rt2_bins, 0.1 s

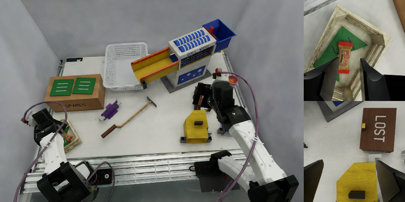R 286 -257 211, 83 2 -55, -10 -98 -18, 84. L 221 463 89, 44 50 -75, 86 -48 18, 34. Camera -141 10 932, 51 -3 -86, -7 -100 -1

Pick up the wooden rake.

0 129 132 129 125 129 134 10 129 127 136 129 127 126 134
